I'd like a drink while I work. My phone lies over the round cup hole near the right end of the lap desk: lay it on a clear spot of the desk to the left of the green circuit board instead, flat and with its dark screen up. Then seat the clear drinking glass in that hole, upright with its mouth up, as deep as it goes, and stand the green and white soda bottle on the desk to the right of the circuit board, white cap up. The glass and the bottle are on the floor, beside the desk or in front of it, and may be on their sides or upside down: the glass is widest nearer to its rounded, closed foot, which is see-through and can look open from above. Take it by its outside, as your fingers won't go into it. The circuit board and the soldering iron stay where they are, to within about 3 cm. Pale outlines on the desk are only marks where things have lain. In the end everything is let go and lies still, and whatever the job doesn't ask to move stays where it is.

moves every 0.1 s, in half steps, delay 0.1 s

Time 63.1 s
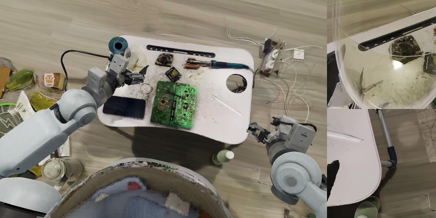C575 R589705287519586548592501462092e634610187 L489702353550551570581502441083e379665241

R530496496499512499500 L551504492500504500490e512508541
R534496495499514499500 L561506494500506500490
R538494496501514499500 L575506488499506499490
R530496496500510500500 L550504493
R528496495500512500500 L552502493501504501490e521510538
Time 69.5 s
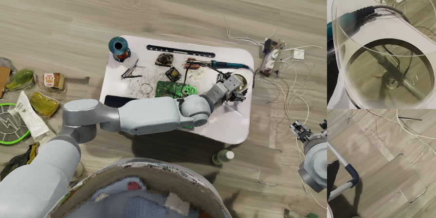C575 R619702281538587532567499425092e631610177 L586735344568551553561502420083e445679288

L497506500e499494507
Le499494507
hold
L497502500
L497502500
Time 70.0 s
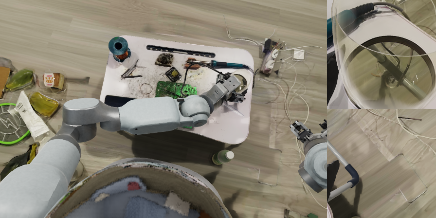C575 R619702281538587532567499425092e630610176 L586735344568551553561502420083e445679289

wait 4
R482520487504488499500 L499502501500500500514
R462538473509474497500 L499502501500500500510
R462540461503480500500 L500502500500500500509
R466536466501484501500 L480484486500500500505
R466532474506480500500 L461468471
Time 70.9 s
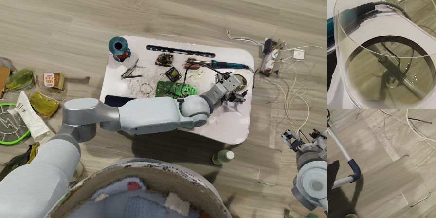C575 R615707278535584542576501435092e627609169 L586735344568551553561502421091e444679289

R461540463504480501500 L454460459
R473528473501488501500 L476470470
R473528473501488501500 L475470474
R469530477504480499500 L456466476
R464542463503478500500 L445462470499498499500
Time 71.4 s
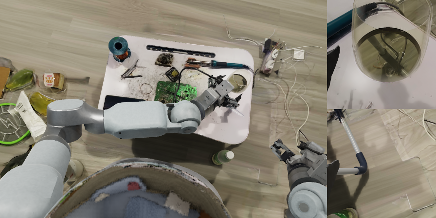C575 R608713273528581552586503448092e624605163 L576727337567551553561502421091e433678288

R476528473501488501500 L472474477
R480528472500490500500e499480501 L466478486499496499500
R472528477504482499500e501478507 L445478492500494500500
R465542464503478500500 L432474491500494500500
R479530473500488500500 L460482491
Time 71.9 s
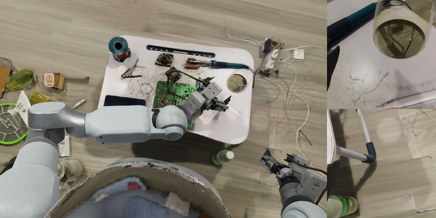C575 R601720268520578560593504463092e623601162 L563720334566551556564502423091e421676285

R480530472500488500500 L462482493500496500500
R472530477506480500500 L443480494499492501500
R466542463503478500500 L429478494499492501500e442492470
R482528473500488500500 L460482494e465498476
R479528476500488500500 L459484495499496499500
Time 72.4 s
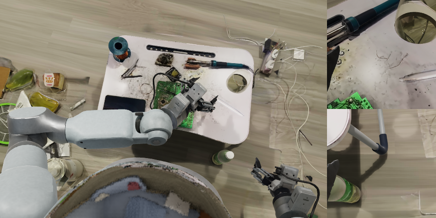C575 R595727262512575565597504478092e624599164 L550715332563551559568502426091e410674281

R472530477506482497500 L445478495501494499500
R465542464504478499500 L431476495500492500500
R479530473500486500500 L460484494
R480528474500486500500 L460482497500494500500
R471530476504480499500 L443478494500492500500
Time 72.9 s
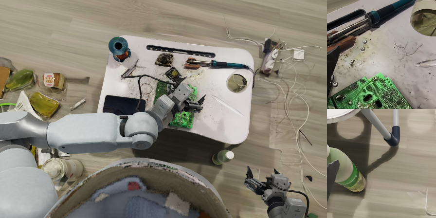C575 R589733258503572569600503492092e627601170 L538710331560551562571502430091e400670277

R468542464504478499500 L432474494499492499500
R482528473501488499500 L460484497
R482528473500488500500 L460484497500496500500e468484476
R471530476504480499500 L443480494500494500500e455476468
R471538467503478497500 L435478494500494500500
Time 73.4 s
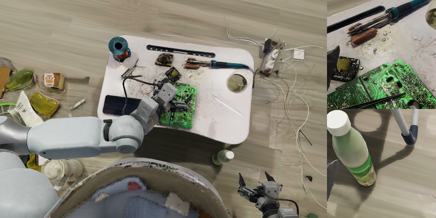C575 R583739253493568573600502508092e631606178 L524706330556551565575501434091e390664273

R483528474501486499500 L459484495
R485522479501490499500 L469486497500496500500
R483520483501490499500 L469488497
R482520481500490500500 L467488498500496500500
R489516483500490500500 L473492498
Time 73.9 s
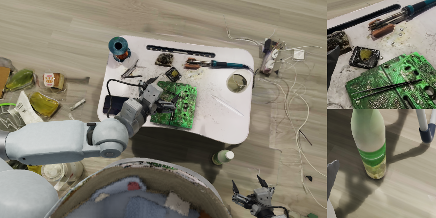C575 R578745249485566574598500520092e634612188 L513701330554551567577502437091e381657268

R490514484500492500500 L480494497500496500500
R492512486500494500500 L483496497
R490510487500494500500 L486496497
R492510489 L484496501
R493508490501496499500 L486496500
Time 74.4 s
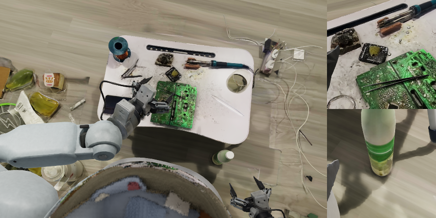C575 R576748247481565573597500526092e635615191 L508700329552551568579502438091e378653266

R490508490 L486496500500498500500
R496508490e500504494 L492498500
R496504493e499498487
R501500496
R500500494
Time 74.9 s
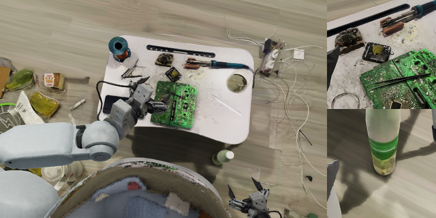C575 R574749246480564574596499527092e635617192 L507699329552551569579502439091e376651266

R500500494
R499500496
R499500496
R499500496
R499500496
R499500496
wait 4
R493520521500498500500
R484538544
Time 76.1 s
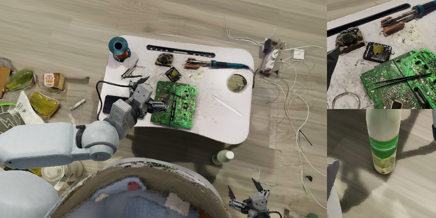C575 R574750246480565573596499527092e635618193 L506699329552551569579502439091e376651266

R484538549
R485538548
R485546548e494546537
R484538547500496500500e493540524
R485538545
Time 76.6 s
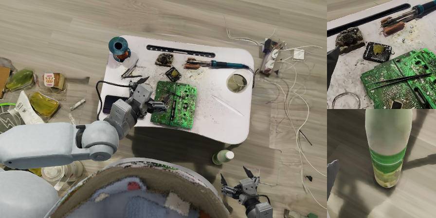C575 R570759257479565573596499528092e634629204 L506699329552551569579502439091e376651266

R488544551
R490530538
R494526531
R494534534e489532508
R488528537e490532504
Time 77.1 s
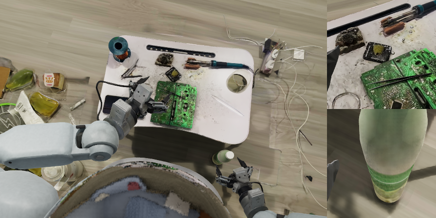C575 R567768267478565572596500529092e632637211 L506699329552551569579502439091e376651266

R497522528
R498512513501500499460
R499504507501500499460
R501502501500500500460
R501502501500500500460
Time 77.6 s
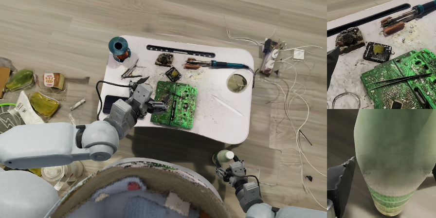C575 R566771271478565573596499529059e631641212 L506699329552551569579502439091e376651266

R501502501500500500460
R503502503500500500460
R503502503500500500460
R501502501500500500460
R501486501
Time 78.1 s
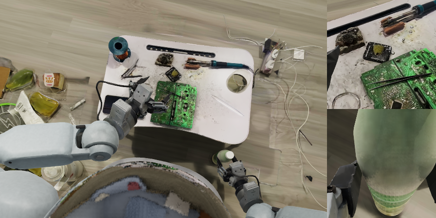C575 R566771271478565573596500529052e631640211 L506699329552551569579502439091e376651266

R501472501
R500440506
R496416507e518440446
R494440508e509462458
R494476508
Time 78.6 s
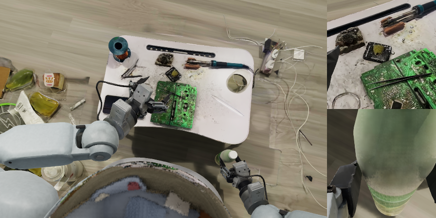C575 R567761270478566572595499530052e634632205 L506699329552551569579502439091e376651266

R496496504
R499496504
R499496504
R499496504
R497496506
R497496506
R499496504
R499496504
R499496504
R500496506
R500496506
R497452497501496499490
R496406487501492499490
R494382486501490501490
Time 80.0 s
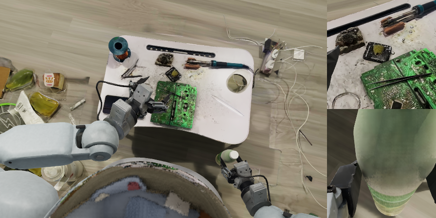C575 R566754269477566572595498532052e634626199 L506699329552551569579502439091e376651266

R492380486501490504490
R494380489503490503490
R494380491503490500490
R494378494503490500490
R493376496504490501490e443392422
